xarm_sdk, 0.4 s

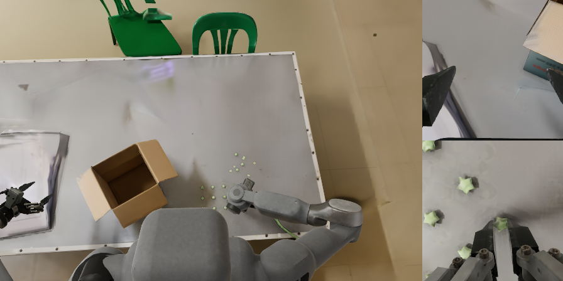R 291 -172 14, 8 -4 -100, -51 -86 -1, 15. L 305 582 274, 71 -38 -59, -49 -87 -3, 88. Camera -1 -36 1453, 39 -1 -92, 0 -100 1
right.set_servo_cartesian([290.5, -172.2, 14.1, -179.6, -5.2, -30.7])
right.set_gripper_position(142)
left.set_servo_cartesian([304.8, 581.6, 274.0, -176.9, -54.0, -31.8])
left.set_gripper_position(850)

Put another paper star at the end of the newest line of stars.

right.set_servo_cartesian([290.2, -171.8, 13.3, -180.0, -5.0, -30.2])
right.set_gripper_position(276)
